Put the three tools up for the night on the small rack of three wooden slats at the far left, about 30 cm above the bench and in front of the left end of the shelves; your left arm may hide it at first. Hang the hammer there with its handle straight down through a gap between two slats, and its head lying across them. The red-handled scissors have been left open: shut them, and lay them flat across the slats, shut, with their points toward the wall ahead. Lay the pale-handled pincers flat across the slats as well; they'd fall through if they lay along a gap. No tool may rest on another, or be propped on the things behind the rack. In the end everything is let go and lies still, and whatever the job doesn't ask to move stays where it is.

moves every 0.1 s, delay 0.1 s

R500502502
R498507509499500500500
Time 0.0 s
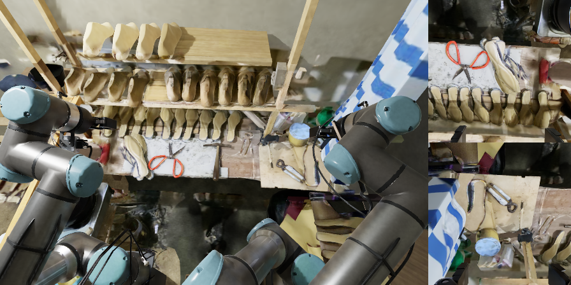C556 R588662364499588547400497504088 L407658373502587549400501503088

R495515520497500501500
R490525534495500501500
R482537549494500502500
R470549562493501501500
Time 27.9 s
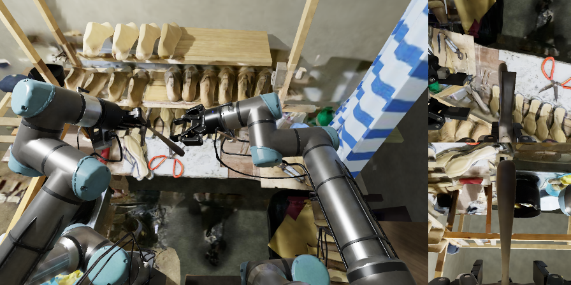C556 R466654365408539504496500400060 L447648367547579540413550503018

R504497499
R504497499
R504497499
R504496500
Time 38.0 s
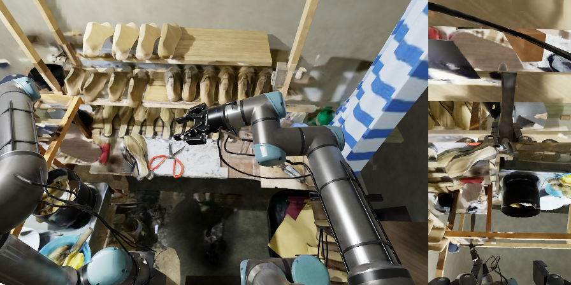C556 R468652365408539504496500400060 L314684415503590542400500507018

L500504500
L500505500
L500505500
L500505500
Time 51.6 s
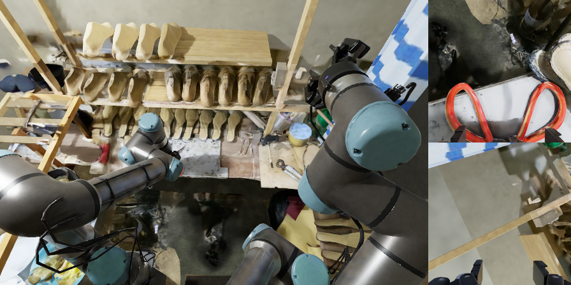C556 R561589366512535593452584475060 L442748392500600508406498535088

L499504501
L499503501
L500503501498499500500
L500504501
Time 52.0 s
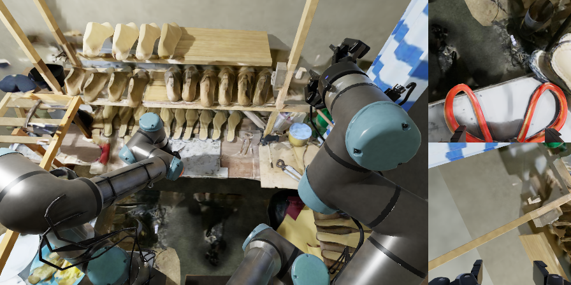C556 R561589366512535593452584475060 L442749392501600507406498535088

L500504501
L500504501
L499504501498500500500
L499504501
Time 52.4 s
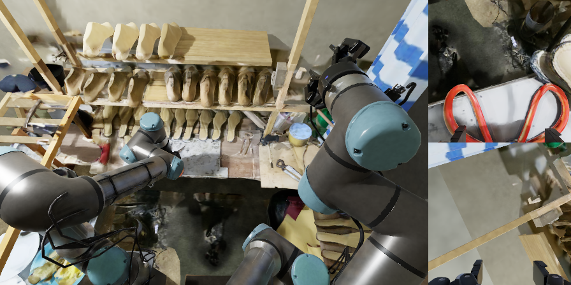C556 R561589366512535593452584475060 L442750392500600505406498535088

L499504501
L499504501
L500504501
L500504501499500500500
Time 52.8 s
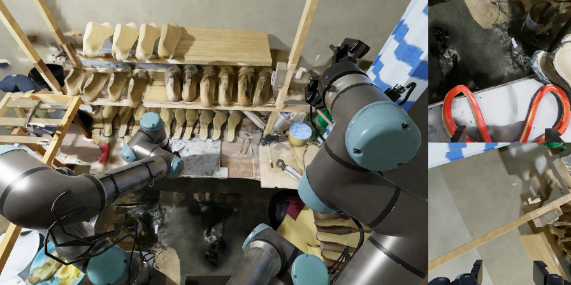C556 R561589366512535593452584475060 L442751392500600504406499535088

L500504502
L500504502498500500500
L499504502
L499504501
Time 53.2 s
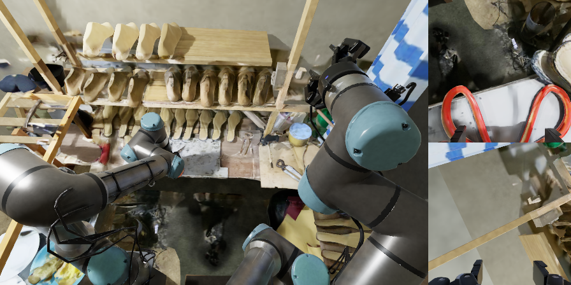C556 R561589366512535593452584475060 L442752392500600503406499535088

L499504501
L499504501498500500500
L500504501
L500504501
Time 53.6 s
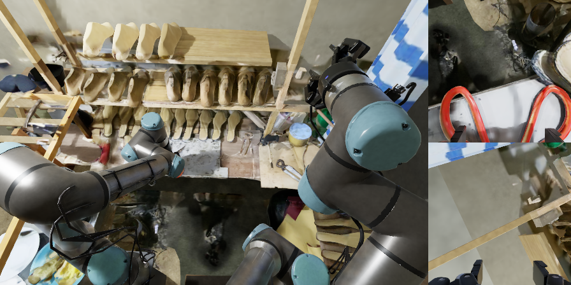C556 R561589366512535593452584475060 L442753392500600502406500535088

L500504501
L500504501498499500500
L499503501
L499503501
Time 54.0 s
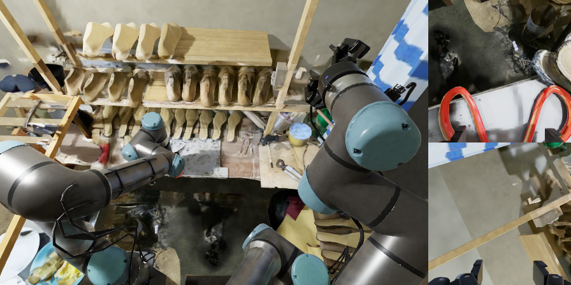C556 R561589366512535593452584475060 L442754392500600500406500535088

L499503501
L499503501
L500504501
L500504502
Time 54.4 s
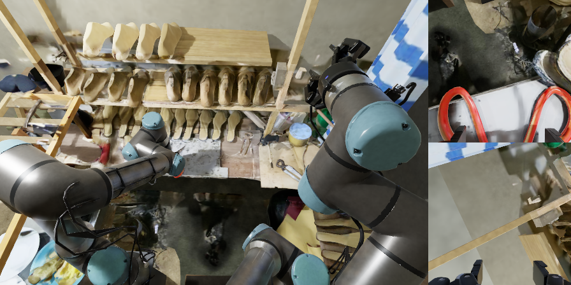C556 R561589366512535593452584475060 L442754392500600500406500535088

L500504502
L500504501
L500504501
L499504500
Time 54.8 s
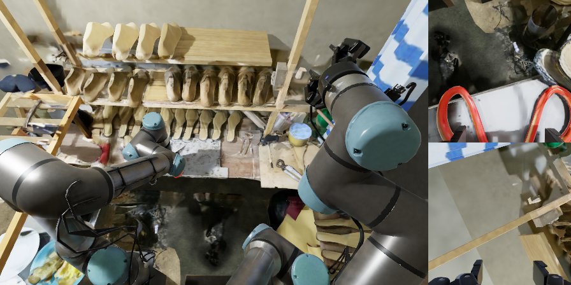C556 R561589366512535593452584475060 L442755392500600500406500535088

L499505500
L499505500
L499505500
L499505501
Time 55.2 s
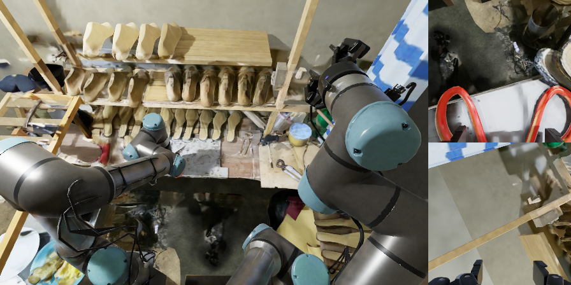C556 R561589366512535593452584475060 L442756392500600500406500535088

L499504501
L499504501
L499504500
L500504500
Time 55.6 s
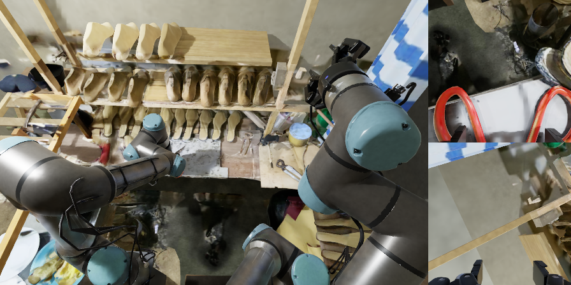C556 R561589366512535593452584475060 L442757392500600500406500535088

L500504500
L500505500
L500504500
L500504500
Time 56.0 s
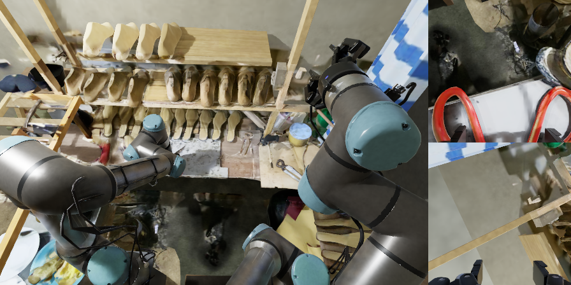C556 R561589366512535593452584475060 L442758392500600500406500535088

L500504500
L500504500
L499505500
L499505501
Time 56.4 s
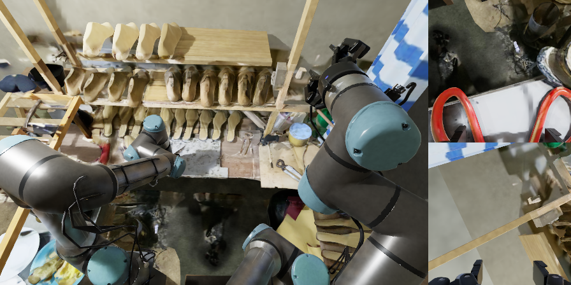C556 R561589366512535593452584475060 L442759392500600500406500535088

L499505501
L500505501
L500504500
L499504500
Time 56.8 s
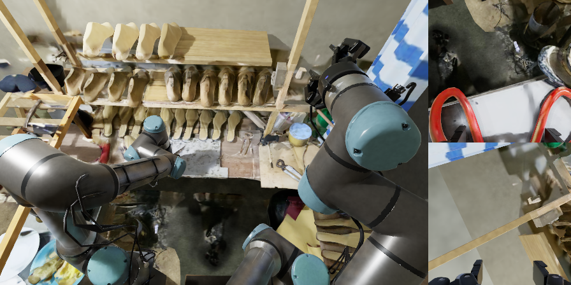C556 R561589366512535593452584475060 L442760392500600500406500535088

L499504500
L499503500
L500503500
L500501500
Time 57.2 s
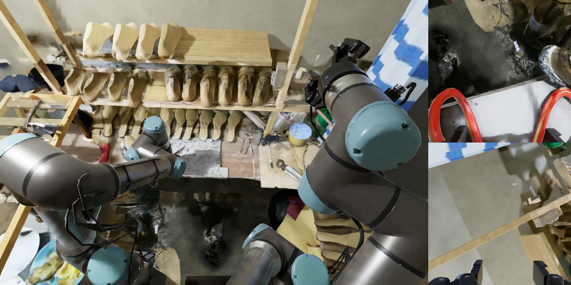C556 R561589366512535593452584475060 L442761392500600500406500535088

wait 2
L500499500
L500498500
L499498500
L500496501500500500491
L500496501501500500491
L500496501501500500491
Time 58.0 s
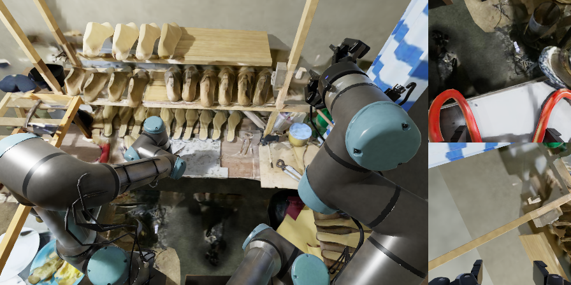C556 R561589366512535593452584475060 L442761392500600499406500535088

L500495502
L500495501500500500491
L500496501500500500492
L500496501500500500483
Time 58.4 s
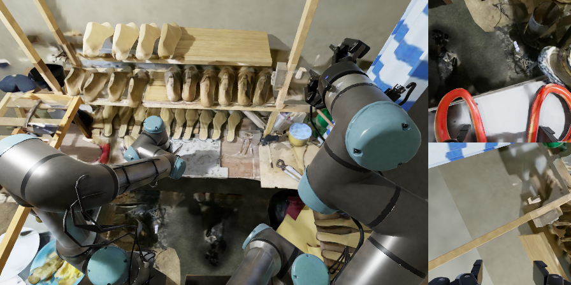C556 R561589366512535593452584475060 L442760392500600500406500535079

L500496501500500500484
L500495501500500500482
L500495501500500500483
L500496501500500500480
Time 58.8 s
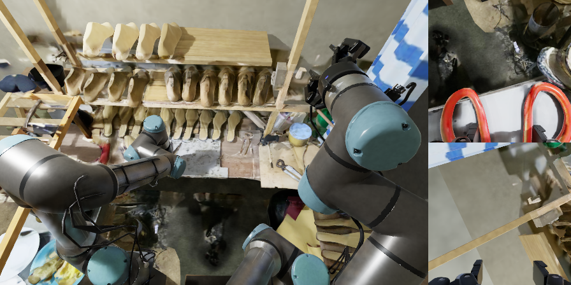C556 R561589366512535593452584475060 L442759392500600499406500535062

L500496501501500500481
L500497501501500500460
L500497501501500500460
L500498501500500500460
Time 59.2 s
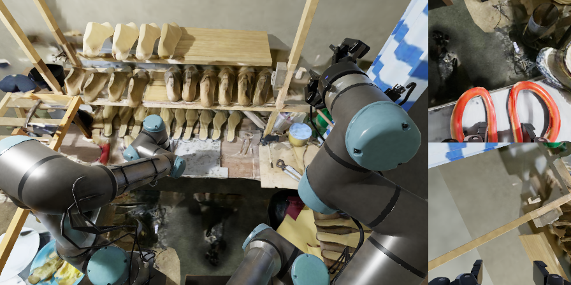C556 R561589366512535593452584475060 L442758392500600500406500535043

L500499501500500500460
L500499500500500500471
L500499501500500500471
L500499501500500500471
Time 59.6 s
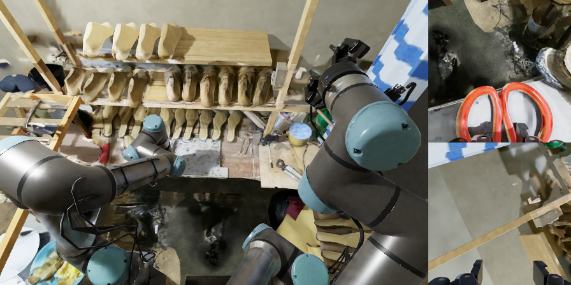C556 R561589366512535593452584475060 L442758392500600500406500535030

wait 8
L499483500
L499467500
L494451498
L488440496
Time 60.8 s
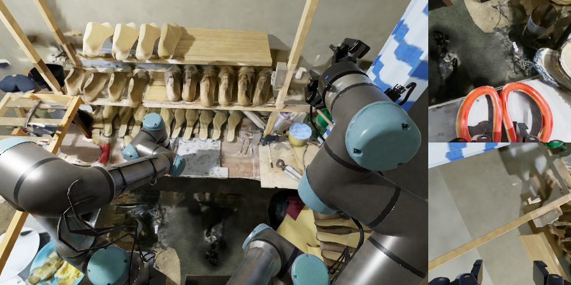C556 R561589366512535593452584475060 L442755392500600500406500535030

L477434491500498500490
L467431488500497500490
L459429485500496500490
L453428483500495500490
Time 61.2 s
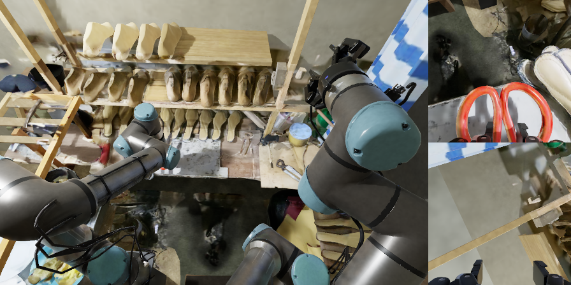C556 R561589366512535593452584475060 L436737391500600500406500533030

L451428482500495500490
L450428482500495500490
L449428481500495500490
L449428481500495500490
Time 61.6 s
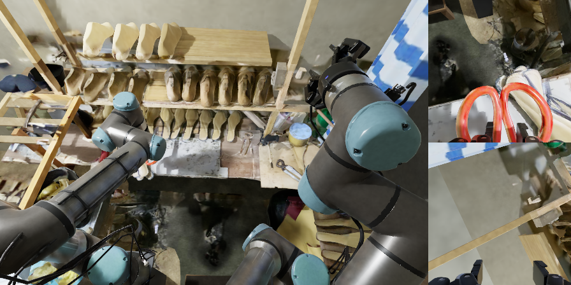C556 R561589366512535593452584475060 L424720387500600500404500529030

L449428481500495500490
L449427481500495500490
L449427481500495500490
L449427481500495500490
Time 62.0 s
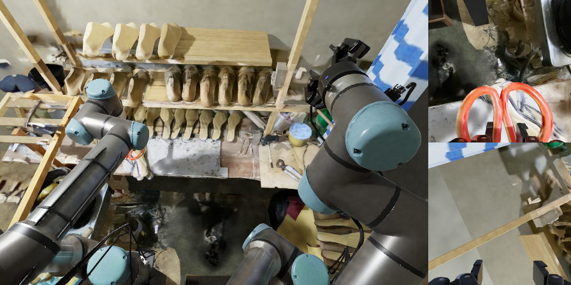C556 R561589366512535593452584475060 L412702383500600500403500525030

L449427481500495500490
L449428481500495500490
L449428481500495500490
L449428481500495500490
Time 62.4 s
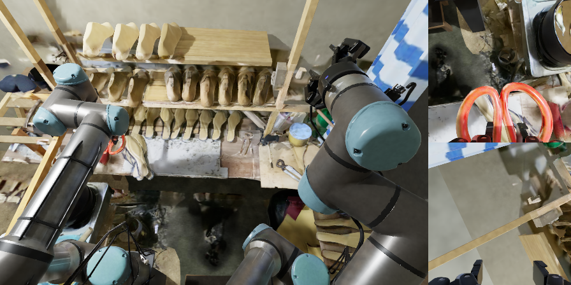C556 R561589366512535593452584475060 L399685378500600500402500521030

L461445486500497500490
L474463490
L485479494
L493490497
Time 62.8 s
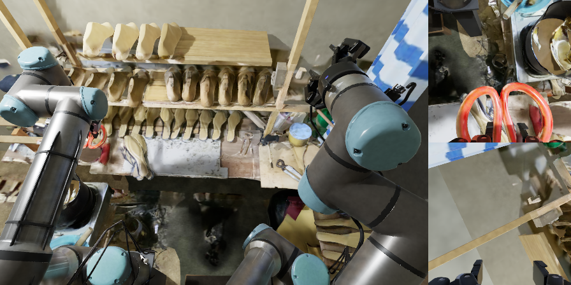C556 R561589366512535593452584475060 L390672375500600500402500518030

L497496499
L499498499
hold
hold
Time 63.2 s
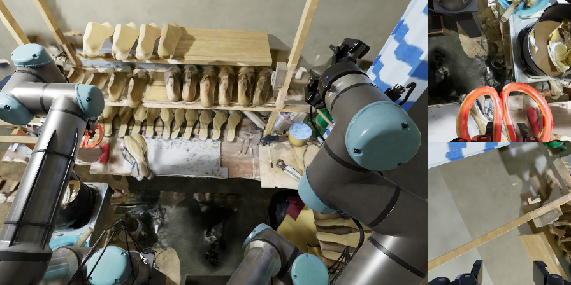C556 R561589366512535593452584475060 L389671375500600500402500518029

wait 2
L490500506
L463498521
L422498538
L377501549
L390502540
L365509535
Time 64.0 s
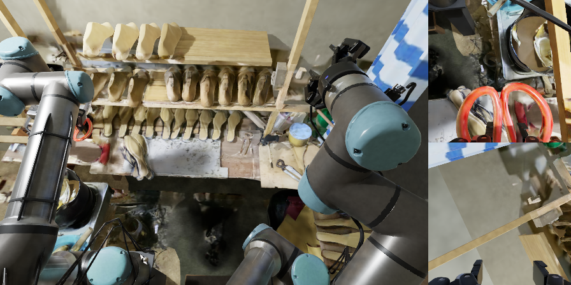C556 R561589366512535593452584475060 L370670384500600500402500518029

L398509522
L388513515
L402513508
L426510504
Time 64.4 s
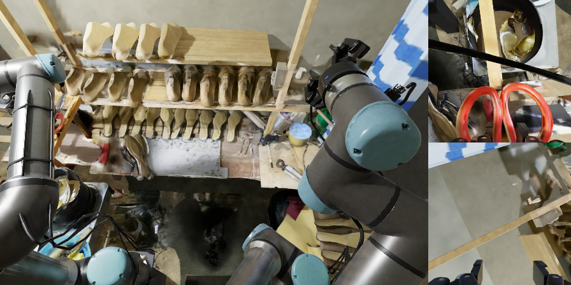C556 R561589366512535593452584475060 L344673390500600500402500518029

L451507501
L473505500
L486503500
L494502500
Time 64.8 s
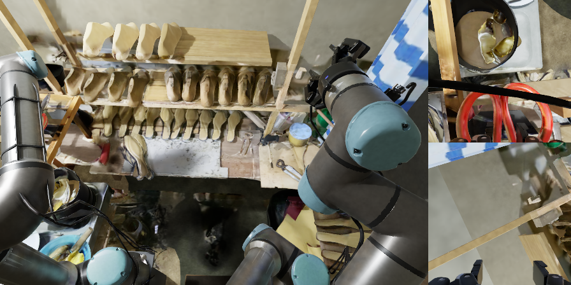C556 R561589366512535593452584475060 L332674390500600500402500518029

hold
L502500501
L504499501
L504499501
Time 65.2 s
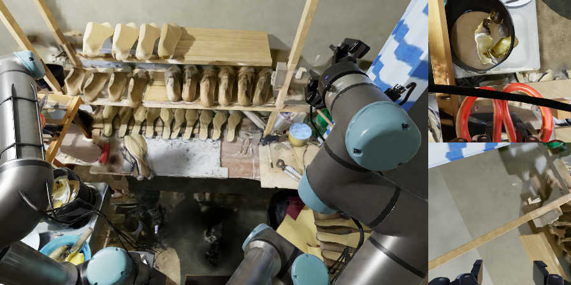C556 R561589366512535593452584475060 L331675390500600500402500518029

L504499501
L504500501
L504500500
L504500500
L504500500
L504500500
L504500500
L503499500
L502499500
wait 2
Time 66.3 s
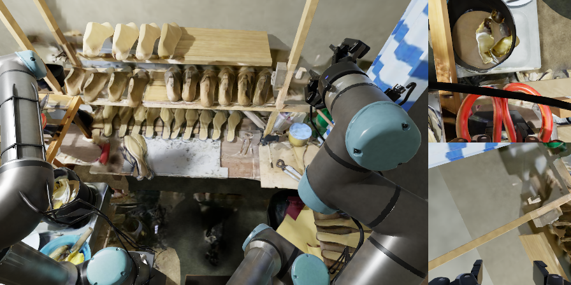C556 R561589366512535593452584475060 L332675390500600500402500518029

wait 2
L499505499
L499509499
L499513500
L499515500
L499515500
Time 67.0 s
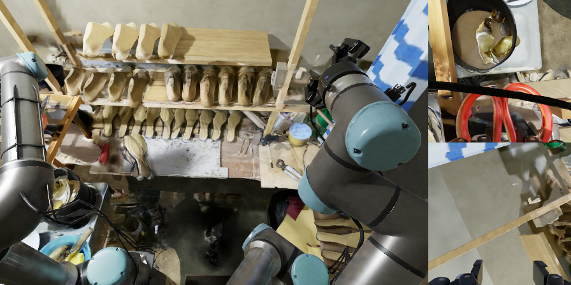C556 R561589366512535593452584475060 L332677390500600500402500518029

L500514500
L500513500
L500512500
L500511500
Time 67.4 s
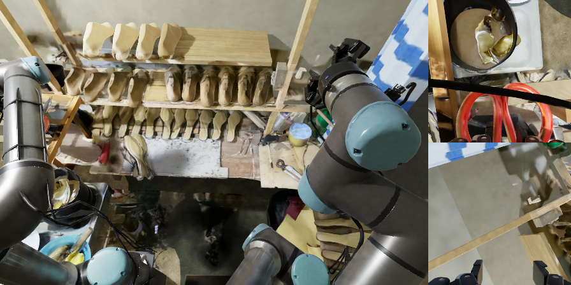C556 R561589366512535593452584475060 L332680390500600500402500518029

L499510500
L499508500
L499507500
L500507500
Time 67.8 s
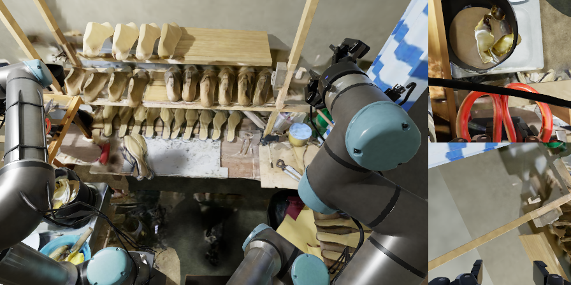C556 R561589366512535593452584475060 L332682390500600500402500518029

L500506500
L500506500
L500505500
L499505500
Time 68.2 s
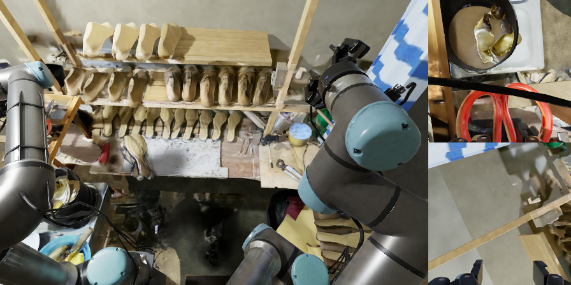C556 R561589366512535593452584475060 L332684390500600500402500518029

L499505500
L499504500
L500504500
L500504500
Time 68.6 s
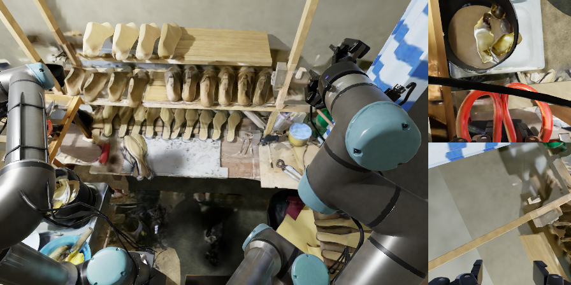C556 R561589366512535593452584475060 L332685390500600500402500518029

L500505500
L500505500
L499505500
L499504500
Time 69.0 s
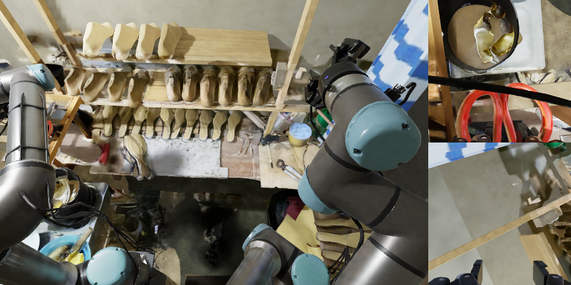C556 R561589366512535593452584475060 L332686390500600500402500518029

L499504500
L500503500
L500502500
hold
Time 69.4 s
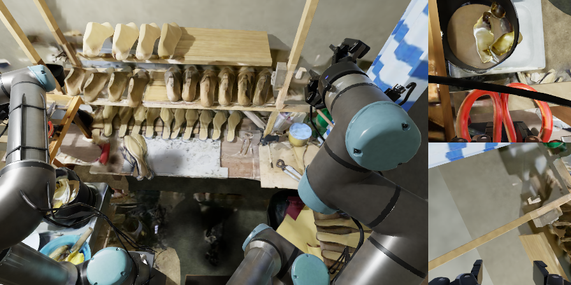C556 R561589366512535593452584475060 L332686390500600500402500518029

hold
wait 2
L499500500500500500514
L499500500500500500507
L499500500500500500507
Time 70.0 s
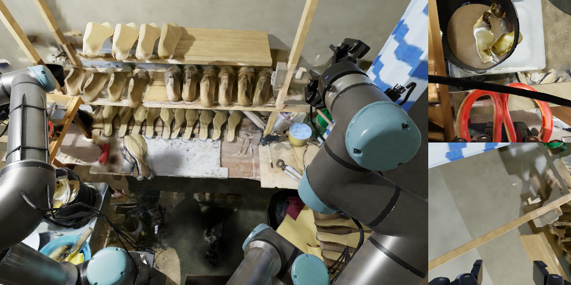C556 R561589366512535593452584475060 L332687390500600500402500518029

L500500500500500500507
hold
hold
hold
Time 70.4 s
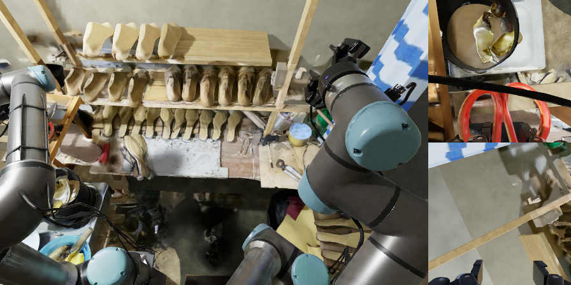C556 R561589366512535593452584475060 L332686390500600500402500518036

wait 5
L500488500
L500475500
L509461496503499499500
L518452491507498499500
L532446485511497499508
L543443479515496498508
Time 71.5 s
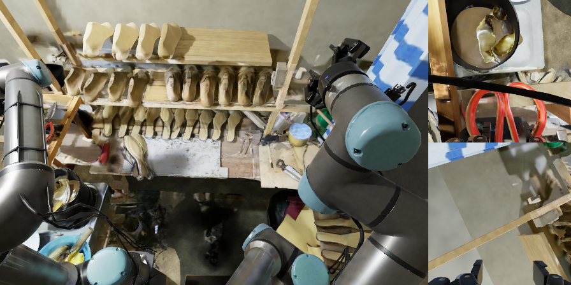C556 R561589366512535593452584475060 L333679389500600502402500518036

L552442475518495498514
L556442473519495498514
L559441472520494498511
L560441471520494498511
